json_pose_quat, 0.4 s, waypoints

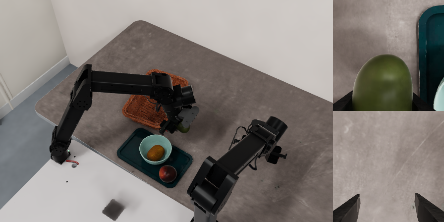R 347 -335 131, 45 9 -89, 18 -98 0, 52. L 309 -39 122, 27 -13 -95, -95 10 -29, 49. Camera -364 -411 1154, 53 34 -78, 54 -84 0
{"right": {"position": [0.347, -0.335, 0.131], "rotation": [0.024, -0.968, -0.088, -0.234], "gripper": 0.052}, "left": {"position": [0.309, -0.039, 0.122], "rotation": [0.059, -0.657, 0.739, -0.141], "gripper": 0.049}}

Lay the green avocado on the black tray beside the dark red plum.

{"right": {"gripper": 0.053}, "left": {"position": [0.256, -0.081, 0.109], "rotation": [0.050, -0.646, 0.753, -0.114], "gripper": 0.008}}
